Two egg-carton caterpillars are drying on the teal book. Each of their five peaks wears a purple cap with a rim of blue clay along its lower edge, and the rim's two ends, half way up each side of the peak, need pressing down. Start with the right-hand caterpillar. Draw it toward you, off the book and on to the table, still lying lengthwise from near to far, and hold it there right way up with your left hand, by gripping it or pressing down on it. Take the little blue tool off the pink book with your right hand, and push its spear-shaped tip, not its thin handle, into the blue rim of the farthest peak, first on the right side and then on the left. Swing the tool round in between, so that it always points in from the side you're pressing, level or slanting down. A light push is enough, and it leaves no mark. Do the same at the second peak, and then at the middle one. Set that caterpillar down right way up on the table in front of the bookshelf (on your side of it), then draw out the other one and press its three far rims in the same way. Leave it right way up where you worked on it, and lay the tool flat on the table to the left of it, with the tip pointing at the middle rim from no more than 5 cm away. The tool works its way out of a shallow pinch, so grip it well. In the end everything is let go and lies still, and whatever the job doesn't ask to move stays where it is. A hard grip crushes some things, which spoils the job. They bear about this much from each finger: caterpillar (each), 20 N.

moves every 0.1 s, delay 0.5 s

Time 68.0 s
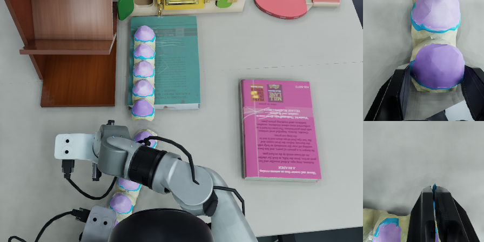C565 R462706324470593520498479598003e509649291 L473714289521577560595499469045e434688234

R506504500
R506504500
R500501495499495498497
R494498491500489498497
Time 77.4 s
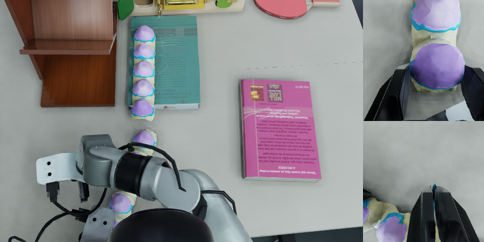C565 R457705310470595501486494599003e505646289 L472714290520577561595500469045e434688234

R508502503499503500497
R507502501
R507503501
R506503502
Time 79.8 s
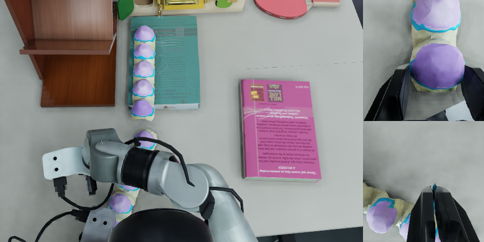C565 R462701314473596505471487595003e509642291 L473714289520577560595500469045e434688234

R521490505507475496497 L495491502499500498500
R521490505506474495497 L489482503498500496500
R519491503505476495497 L478482508498498493500
R518491504505477495497 L471484515500495489500
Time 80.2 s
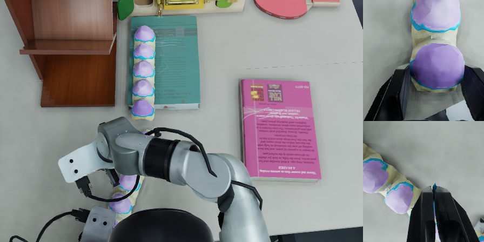C565 R471697317477597505444482581003e518637294 L472714289520577561595500469045e432686235

R513492502504482497497 L472489517502494490500
R514492502504481496497 L468492525506489497500
R517492503505479495497 L465494531509486504500
R512493502504483496497 L473496525508488504500
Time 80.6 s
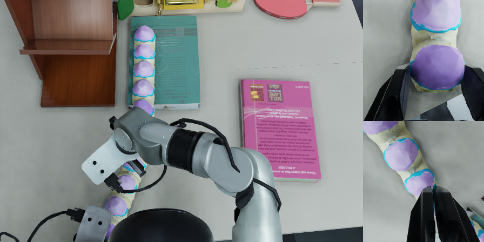C565 R479695321481598506426482565003e524634295 L469712288522580556594497467045e429684234

R513494501504482496497 L472496520506492504500
R516493503504481495497 L467495519505494504500
R521493504505478494497 L465498518504495504500
R520494503505476493497 L471501516505495503500
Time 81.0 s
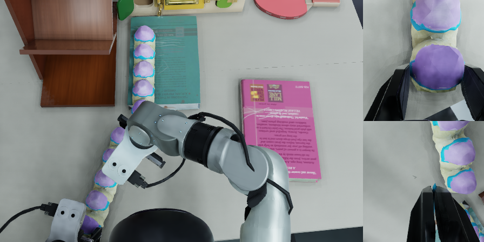C565 R486694323485599507414483548003e529633295 L458711292521579558597492476045e426679231

R520495502504476492497 L481504513505496502500
R520495502504476492497 L489506511505498502500
R519495501504477492497 L495502509504499501500
R519496500504477492497 L496501506
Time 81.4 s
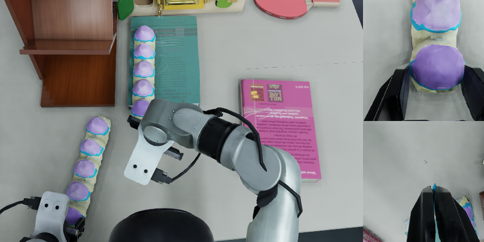C565 R493693324489599509405487530003e533632294 L449712295514579560598497481045e425678230

R516497499503476492497 L496500503501498501521
R516498499502476492497 L496501503501498501521e496495501
R515498498502477491497 L495499503501498501513e496494501
R515498497502477491497 L495498503
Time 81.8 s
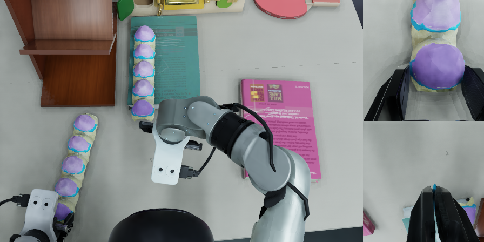C565 R502693326496599511400496504003e536631294 L446714298512576563598499482045e425677229

R512499497502477492497 L495485503
R511499496501476492497 L496471503
R509499496500477492497 L503460510503501499500
R508500495500479492497 L510456519505502497500
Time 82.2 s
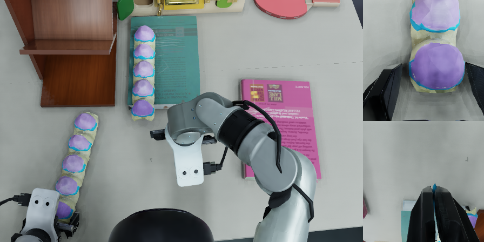C565 R508693326503599514403506478003e537631293 L446714298511576564598500482064e425677229

R505500496500483494497 L510465518504502497500
R503499496500484495497 L513480523503501496500
R504499497500484494497 L518491530504501496500
R504499498500484494497 L520496534504501495500
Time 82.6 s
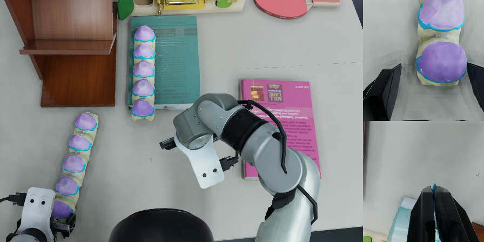C565 R513694325509598517414516452003e538631293 L445706299511577563598501483065e422674233

R503499498499485494497 L520500533502500496500e504502536
R502499499499485495497 L520500535502498497500e508504538
R502498499500486495497 L519500535502497498500
R501498499500490496497 L518499534500495499500
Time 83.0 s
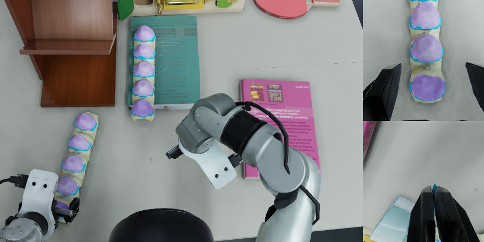C565 R515694325511598519423520439003e539631293 L450700306516574565598499478065e419671242

R500497499500495498497 L518497535499493500500
R499498499e496493498 L518496534499493500500
R498498499e496492498 L519496532498492500500
R500498499 L520493533499491501500
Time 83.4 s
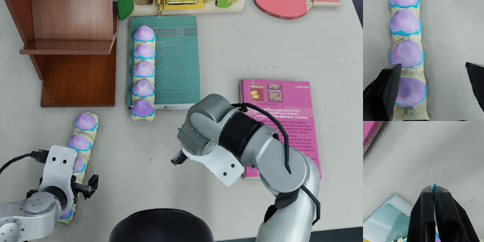C565 R516695324513597520435524428003e539632293 L459700317521572566597495475065e422673256

L520491532499491500500
L520490529499491501500
R499498500 L520488526500491501500e534497526
R499498501 L519486523500492501500e533497521
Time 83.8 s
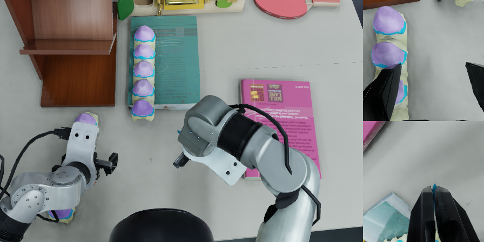C565 R517694324514597521438525426003e539631293 L468700329516574565598496480065e430675271

L512486520501492502500
L506485519502492502500
Re497494498 L507486515502493501500
Re497494498 L507487513502494500500
